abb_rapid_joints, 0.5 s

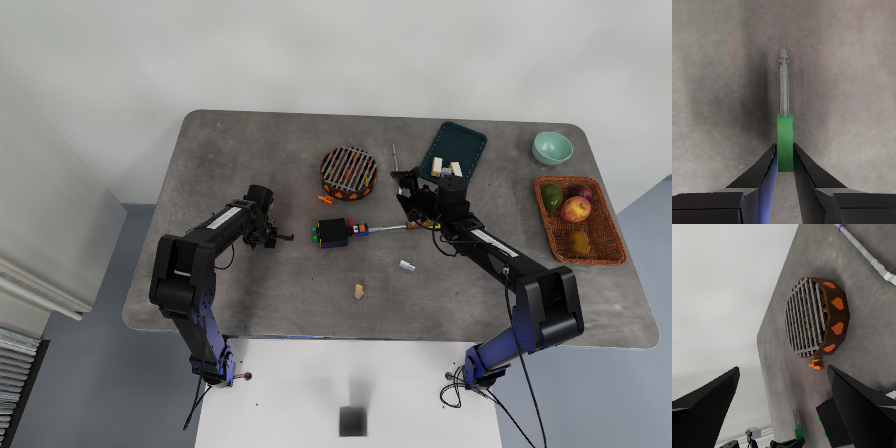R joints 15 89 53 16 -22 76, 438 -119 182, 73 56 -39, -24 -32 -91, 75. L joints -12 101 62 -37 1 -3, 347 229 32, 22 -4 -97, -17 -99 0, 11. Camera -126 47 979, 49 -1 -87, 1 -100 2
T_ROB_R: MoveAbsJ [14.9,89.1,53.0,15.6,-22.1,75.8], vmax, fine, tool0;
T_ROB_R: g_MoveTo 75.4;
T_ROB_L: MoveAbsJ [-12.4,100.7,62.1,-36.6,0.6,-3.1], vmax, fine, tool0;
T_ROB_L: g_MoveTo 11.0;

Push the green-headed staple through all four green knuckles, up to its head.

T_ROB_R: MoveAbsJ [15.9,94.9,60.7,4.6,-26.1,82.0], vmax, fine, tool0;
T_ROB_R: g_MoveTo 87.3;
T_ROB_L: MoveAbsJ [-25.2,100.4,64.2,-41.1,-4.1,-22.7], vmax, fine, tool0;
T_ROB_L: g_MoveTo 0.0;
